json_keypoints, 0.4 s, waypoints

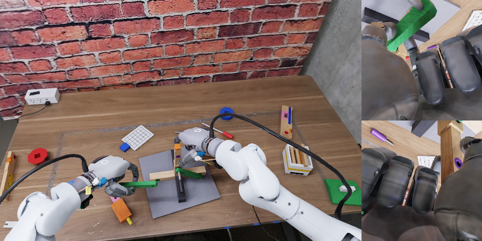R 488 2 154, 3 26 -97, -100 1 -3, 31, tips -58 -145 231, -55 -183 231, -26 -147 132, -5 -150 127, 11 -158 120. L 406 154 155, -2 -23 -97, 98 -19 2, 10, tips -67 158 213, -67 176 214, -34 149 119, -14 153 120, 4 157 115. Camera 41 66 873, 64 -10 -76, -15 -99 0
{"right": {"points": [484.7, -28.9, 269.8, 513.7, 1.6, 154.5, 462.4, 2.3, 153.2], "thumb": [-58.2, -144.9, 230.6], "index": [-54.9, -183.4, 230.6], "middle": [-26.2, -147.2, 132.5], "ring": [-5.1, -149.9, 127.0], "little": [11.4, -158.2, 120.4]}, "left": {"points": [408.7, 180.8, 272.0, 420.8, 150.9, 155.5, 391.5, 156.5, 154.8], "thumb": [-67.2, 158.3, 212.8], "index": [-67.3, 175.9, 213.6], "middle": [-33.8, 149.3, 119.4], "ring": [-14.3, 153.1, 119.5], "little": [3.8, 157.1, 114.7]}}

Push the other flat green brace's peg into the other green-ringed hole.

{"right": {"points": [485.7, -28.7, 271.4, 516.3, 1.5, 156.2, 462.5, 2.2, 154.6], "thumb": [-58.1, -145.1, 230.6], "index": [-54.7, -183.1, 230.5], "ring": [-5.1, -149.9, 127.1]}, "left": {"points": [464.3, 228.5, 252.2, 473.1, 184.4, 140.5, 453.3, 186.9, 139.7], "middle": [-33.8, 149.2, 119.5], "little": [3.8, 157.2, 114.6]}}
